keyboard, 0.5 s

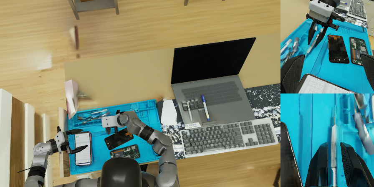R -151 1089 200, -61 79 1, -15 -13 98, 16. L -252 988 117, 90 29 33, 40 -20 -90, 73. Camera 1107, 0 95 31, 100 0 0

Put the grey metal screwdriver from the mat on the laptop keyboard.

R> d1 r4 s7 x3
